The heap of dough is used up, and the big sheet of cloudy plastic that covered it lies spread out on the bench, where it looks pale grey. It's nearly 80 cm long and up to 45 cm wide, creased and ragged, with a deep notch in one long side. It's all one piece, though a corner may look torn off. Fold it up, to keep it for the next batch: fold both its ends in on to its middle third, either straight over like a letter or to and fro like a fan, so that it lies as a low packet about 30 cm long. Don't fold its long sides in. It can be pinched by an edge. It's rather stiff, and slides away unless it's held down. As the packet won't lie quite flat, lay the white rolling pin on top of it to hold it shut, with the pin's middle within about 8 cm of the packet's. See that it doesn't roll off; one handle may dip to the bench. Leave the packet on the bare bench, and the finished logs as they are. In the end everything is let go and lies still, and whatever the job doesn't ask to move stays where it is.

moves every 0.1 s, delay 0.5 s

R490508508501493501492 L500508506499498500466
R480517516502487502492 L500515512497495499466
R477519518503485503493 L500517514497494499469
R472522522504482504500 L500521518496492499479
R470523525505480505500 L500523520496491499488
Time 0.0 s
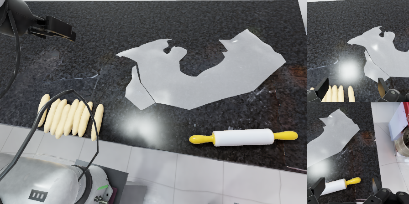C564 R601585296512589543597498477088e550534156 L429578342513587548597499476088e406535191

R474520522504482504500 L500519518496492499500
R473521523504482504500 L500520518496492499500
R471522525504480504500 L501520520496491499500
R475519523504483504500 L501516518497492499500
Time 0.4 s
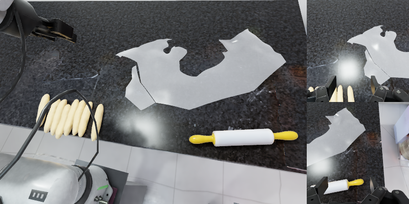C564 R597589299508589544599499486080e554533156 L429582344512588546598498478061e407532194

R473521524504481505500 L501517519496491499500
R472523525505480504500 L501518521496491498500
R476520522504483504500 L501514520497492498500
R474522524504482504500 L502515522496492498500
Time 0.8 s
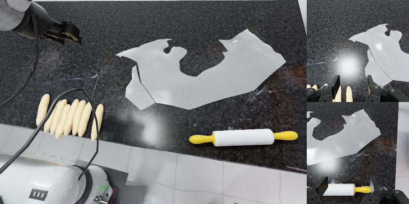C564 R590595304498588547600502501080e562531157 L429588348510590543599497484054e409527200

R472523526504481504500 L502517523496491498500
R476519523504483503500 L502514521496492498500
R475521525504482503500 L502516522496491498500
R474521527504481503500 L502517523496491498500
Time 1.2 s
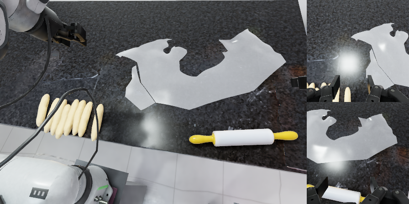C564 R581602311484586549597506522080e574526163 L429595352507591540600497492054e412521208

R479517525504483503500 L502514521497492499500
R478519527504482503500 L503516523496492499500
R477520529505481503500 L503517524496491498500
R480517527504484502500 L502515522497492498500
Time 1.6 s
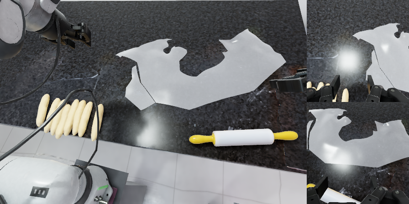C564 R572609317473584548592508538080e585521173 L429601357505593537600495498054e414516216

R479519529504483502500 L502517523497491498500
R477521530505482502500 L502518524496491498500
R480518527505484502500 L503515522497492498500
R479519529505483502500 L503516524496492498500
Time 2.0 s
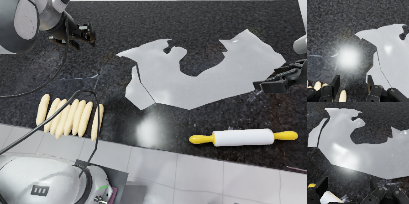C564 R564616322461581544583510555080e595518185 L429607361503594533600495505054e417512225

R477520530505481502500 L503518525496491498500
R480517527505484502500 L502515522497492499500
R478518528505483502500 L502517524497492499500
R475520529505481503500 L502519525497491499500
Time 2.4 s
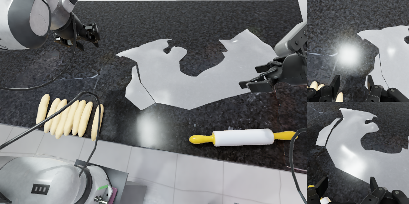C564 R556622328450578538571512569080e603518201 L429613366502595530599494513054e418509235

R478517525504484503500 L501516523497492499500
R475518526504482504500e509518552 L501518524497492499500
R472517526504480505500 L501519525496492500500
R475514524504483506500 L500516523497493500500
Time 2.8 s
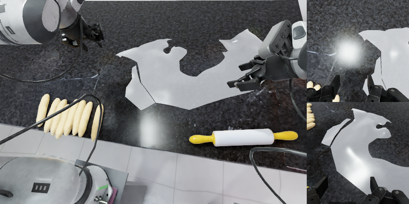C564 R549629334442575532558511581080e609519217 L429619370501597526598494520054e420508245

R473516526504482507500 L500517524497492500500
R471519526504480507500 L500519525497492500500
R475517523504482507500 L499516523497493500500
R472520525504481507500 L499518524497492501500
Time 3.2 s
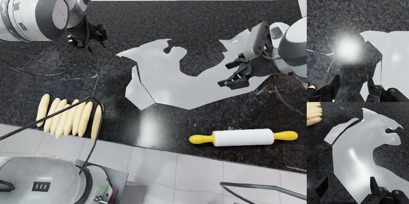C564 R542636340438574524544508590080e611523232 L430625375501597522596493527054e420507255

R470522526504479508500 L499520526497492501500
R475520524503482507500 L500516523497493501500
R473523527503481507500 L500518524497493500500
R472525528504479507500 L500519525496492500500
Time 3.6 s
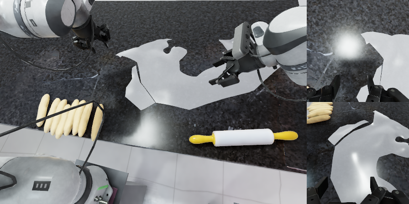C564 R535642346432572515528506596080e612529245 L430631379501598518594493534054e421508264

R476523525504482506500 L499516522497493500500
R479530522503486506500 L499517522496493500500
R482538517502489505500e502551534 L499518522496492501500
R486540513502491504500 L498517520495493501500
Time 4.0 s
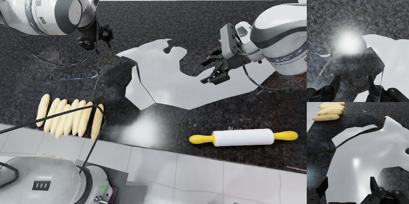C564 R527648351428569504510504599080e613538257 L430637384500599515591494540054e421511274

R489542510501494503500 L498520522495492501500
R492542508501496503500 L498522524494491500500
R495531508501497502500 L497517520495493501500
R497524509 L497517521495493501500
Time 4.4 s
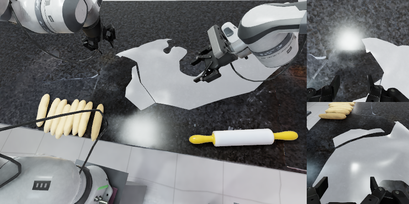C564 R520655357425566495495502600080e613548268 L430643389500599512588494546054e421514282

R498517509 L498516520495493501500
R499515509e502519506 L498515519496493501500
R500512508e502516505 L499510515497495501500
R500511508 L499509513497495501500
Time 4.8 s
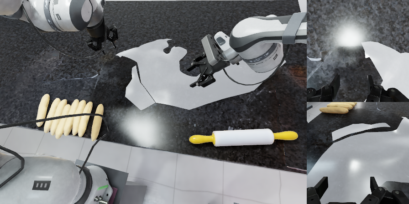C564 R517666357424565491490502599080e613558274 L431649394500600508585495553054e421517291

R499510507 L499506511497496501500
R500510507 L499505511497496501500
R500510507 L500505510497496501500
R500511507 L500505510497496501500
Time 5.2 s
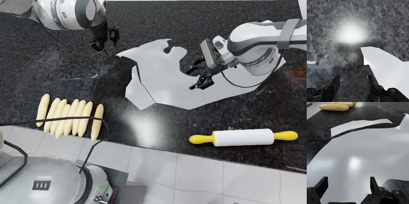C564 R516671358424564490488502599080e613563276 L430655399501600505582497558054e420522298

R500511507 L500506510497496501500
R499511507 L500505509497496501500
R499510507 L501503507498497501500
R499509507e501511503 L501500505498498501500
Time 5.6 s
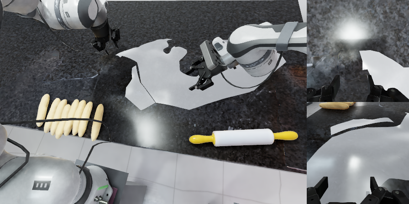C564 R516672358424564490488501599080e614565277 L430658401501600503580498560054e420525302

R499507507e501510503 L501498504
R499506507 L501497503
R498504506 L500497502
R498503505 L501497502
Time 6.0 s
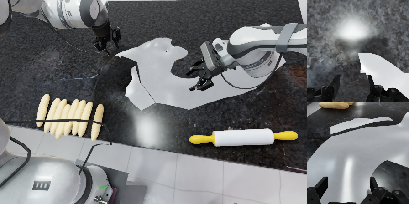C564 R516673358424564490488502599080e614566277 L430660403501600501578499562054e420527304

R498502503
R499502502
hold
hold
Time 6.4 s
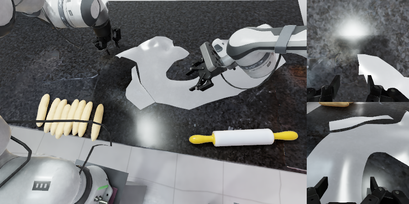C564 R517675358424564490487500599080e614567277 L430660404500600500578500563054e421528305

hold
hold
hold
hold
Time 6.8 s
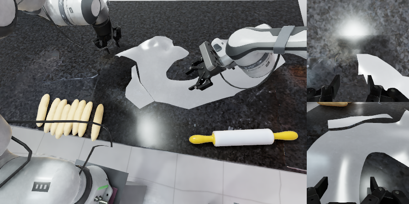C564 R516675360424564491488500599080e614568278 L430660404500600500577500564054e421528305

hold
L502512504
L504522507
L505524508
L505527510
L505525511
L503521511
L502518509
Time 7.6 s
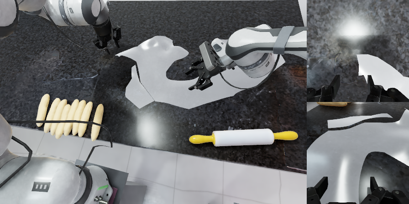C564 R516675360424564491488500599080e614569278 L430661404500600499577501564054e421529306

L500515508
L500513506
L500509506
L500508505
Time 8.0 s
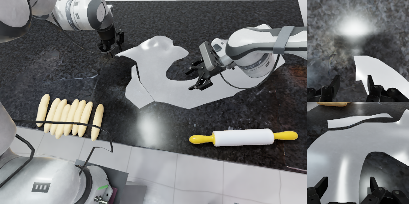C564 R516675360424564491488500599080e614569278 L432668405500600498577502564054e422532310

L500509505
L500510505
L499510505
L499508505
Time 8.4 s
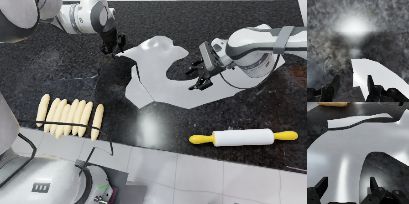C564 R516675360424564491488500599080e614569278 L432672406500600497577502564054e422535313

L499505505
L500503505
L500502504
L500502503
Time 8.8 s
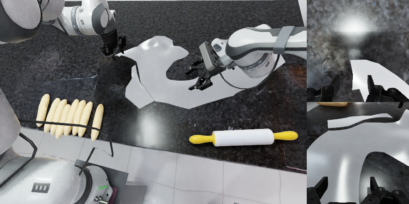C564 R516675360424564491488500599080e614569278 L432674406500600497577502564054e422536314

L500501502
L499501500
hold
hold
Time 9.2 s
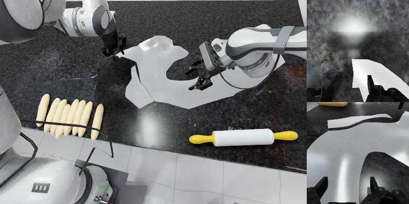C564 R516675360424564491488500599080e614569278 L432676406500600498577501564054e422537314

hold
L500500499500500500460
L500500499500500500460
L500500498500500500460
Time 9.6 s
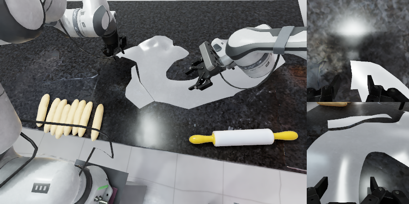C564 R516675360424564491488500599080e614569278 L432676407500600500577500564054e423537314

L499500497499500500460
L499500497499500500469
L499500497499500500478
L501500497499500499488
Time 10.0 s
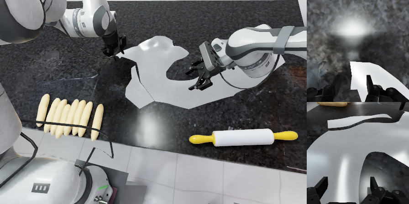C564 R516675360424564491488500599080e614569278 L432676407500600500577500564050e423537315

L503500497499500499491
L503500497499500499491
L503500498499500499491
L503500498
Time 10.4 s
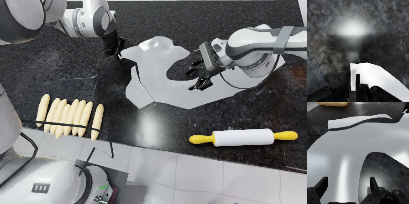C564 R516675360424564491488500599080e614569278 L432676408499600500577500564010e423537315

L503500498
L503500498
L502499499
L502499499
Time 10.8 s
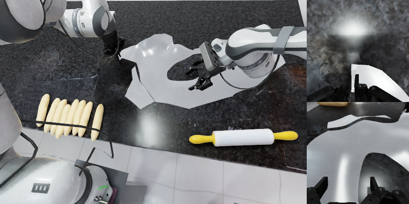C564 R516675360424564491488500599080e614569278 L431676408499600500577500564009e422537315

hold
hold
hold
hold
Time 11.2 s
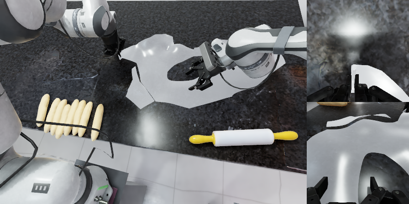C564 R516675360424564491488500599080e614569278 L432676407499600500577501564009e422537315

hold
L501484501505501501491
R500500499 L502469502509503503491
L502468502509503503491
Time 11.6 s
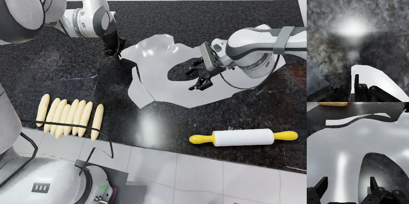C564 R516675360424564491488500599080e614569278 L432676407500600499577501564009e422537314

L503459500511504504491
L502454500513505505491
L499462499512504506491
L500459498513505506491
L502456499514505506491
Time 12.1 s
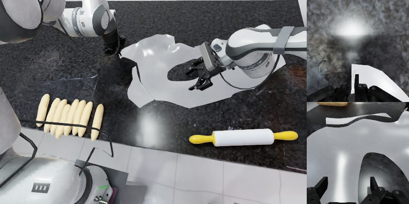C564 R516675360424564491488500599080e614569278 L433673408500600502577499563009e423535313

L501464500512504505491
L505461500512505504491
L508458501513507504491
Re504504499 L506465501512506503491
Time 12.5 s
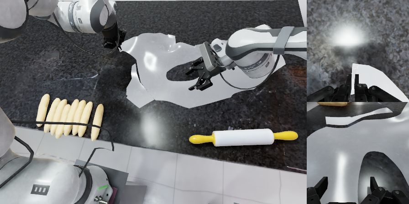C564 R516675360424564491488500599080e614569278 L436663408499599511580495560009e424529306

Re504505498 L510462501512506503491
L514459501513508502491
L511466502511506502491
L515464501511508502491
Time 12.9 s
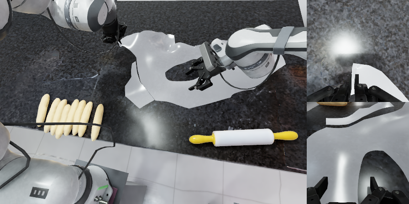C564 R516675360424564491488500599080e614569278 L439653408497598520584492554009e425523299

L519462502512509501491
L516468502511508501491
L520467502510510500491
R498501501 L525466502510512500491
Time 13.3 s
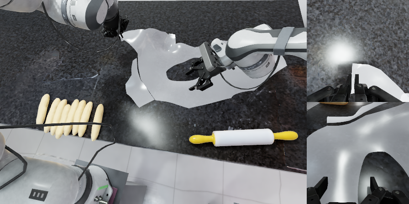C564 R516676359425565491487499599080e614569277 L444643409497596529587488547009e426519293

R498501501 L520471503509511500491
R498501501 L525471502509512500491
R498501501 L529470502509513499491
R498501501 L525475502508511499491
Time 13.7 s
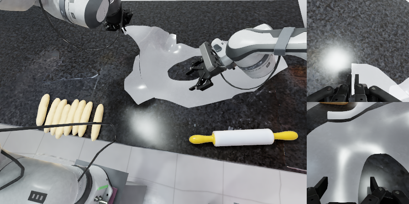C564 R517675359425565491487500599080e614569277 L451635409500593536590485540009e426516288

R498501501 L529475502508511498491
R498501501 L533475503508512497491
R498500501 L527479503507510498491
R498500501 L530480503507512497491
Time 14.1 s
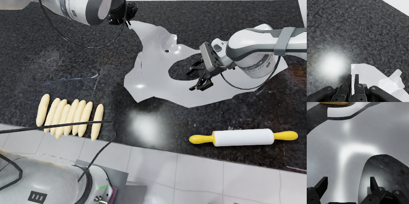C564 R517675359425565491487500599080e615569277 L457628409503591541593482531009e426515284

R498500501 L534479504508513497491
R498500501 L528482505507511497491
R498500501 L531483506507511497491
R498500501 L534483508507513497491
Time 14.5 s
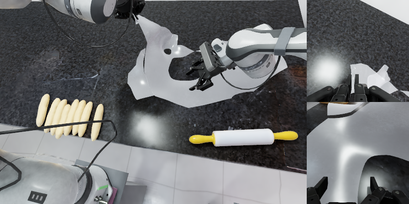C564 R517675359425565491487500599080e615569277 L468622410511588546596479519008e427514282

R498500501 L527485510506511498491
R498500501 L532487512506512497491
R498500502e503506500 L536490514505513497491
R499499502e502505500 L530493515505510497491
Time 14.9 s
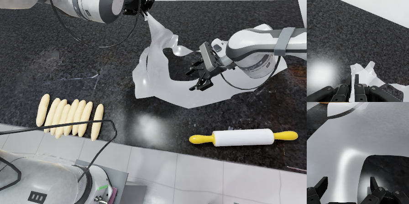C564 R517676359425565491488500599080e615569277 L478618409519586547597475507008e428513281

R499499502 L534496516504511498491
R499499502 L537498517503511498491
L531498518503509499491
L534502517501510499491
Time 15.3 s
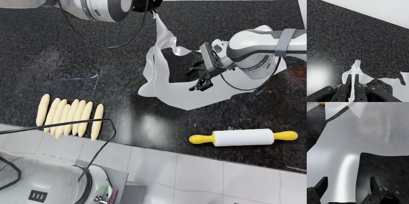C564 R517676359424564491488500599080e615570277 L487615407526584547596473496008e429513281

L537505517500511500491
L531504516500509500491
L533506516500509499491
L532508516499509500491
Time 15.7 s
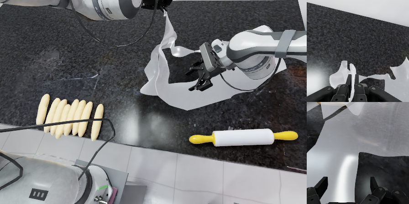C564 R516676359424564491488500599080e616571277 L499614407534583545594471484008e430515284

L532508515499509500491
L524506515500506500491
L520505515501505500491
L517506514501505501491
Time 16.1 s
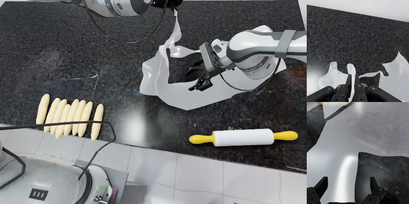C564 R516676359424564491488500599080e616571277 L508615408537583541592470476008e432517288

L515505513500505501491
L514505513501505501491
L512504514501504501491
L511504514501504501491
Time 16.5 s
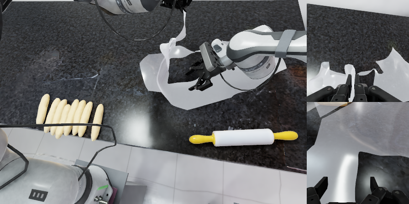C564 R516676359424564491488500599080e616571277 L518618408541584535590469470008e434521294

L510504514501504501491
L510504514502503501491
L508503513502503501491
L506502513502502502491
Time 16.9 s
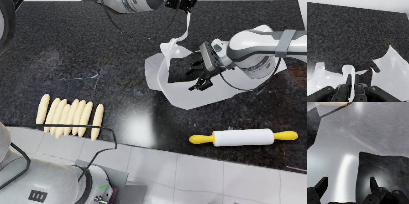C564 R516676360424564491488500599080e616571277 L522620408542585533589468467008e435523296

L503501513502502502491
L501500513503501502491
L499500513503501502491
L499500513503501502491
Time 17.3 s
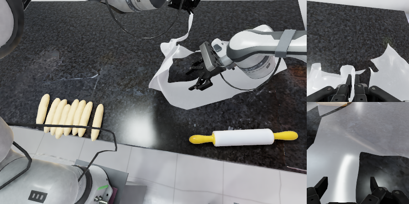C564 R516675360424564491488500599080e616571277 L525621409544585530588467465008e436524298

L499501511
L499501508
L500501505
L500500502
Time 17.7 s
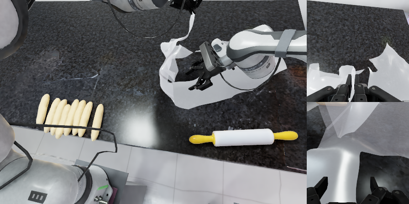C564 R516675360424564491488500599080e616571277 L526622409544585529587467464008e436525299

hold
hold
hold
hold
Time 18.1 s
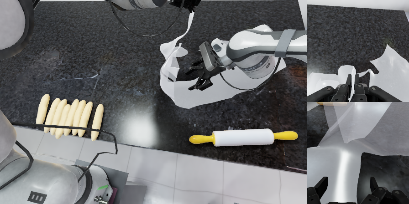C564 R516675360424564491488500599080e616571277 L526622412543585531588469463008e437526300

hold
hold
R503496498
R506491498
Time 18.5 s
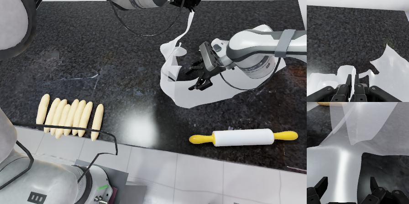C564 R516675360424564491488500599080e616571277 L526622412543585531588470463008e437527301

R511485497
R517479497
R522473498
R525468499
R517471499
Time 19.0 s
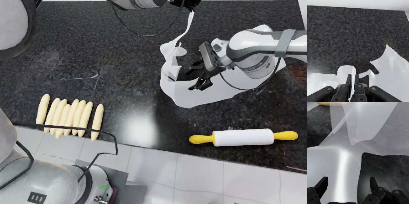C564 R516675360424564491488500599080e616571277 L526622412543585531588470463008e437527301

R509476498
R501481498
R496484498
R495485499501501503500
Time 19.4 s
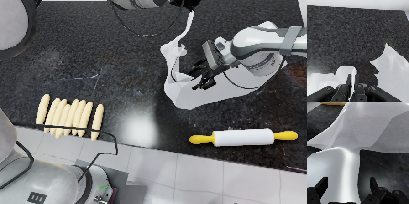C564 R521673359425565490487501599080e617569276 L526622412543585531588470463008e437527301

R496485500501501503500
R498486501501502502500
R500490501
R501495500
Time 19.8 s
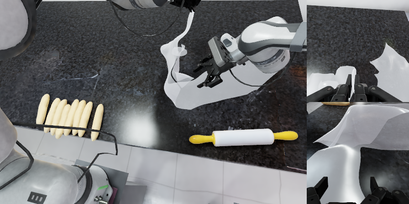C564 R525671359426566489487501599080e619566273 L526622412543585531588469463008e437527301

hold
hold
R498501502
R499501503
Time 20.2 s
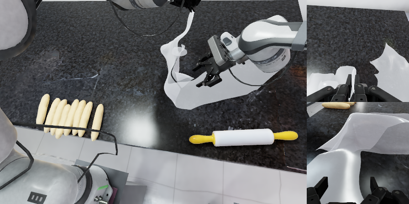C564 R524668359425565490487501599080e619566273 L526622412543585531588469463008e437527301

R499501503
R500501502
R499501502
hold
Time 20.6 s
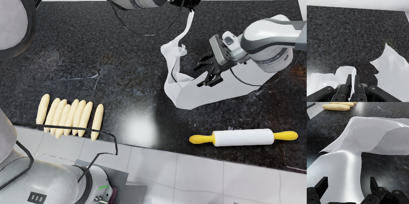C564 R524666358424564490488501599080e620565271 L526621412543585531588469463008e437526301

hold
hold
hold
R495501501499500508500
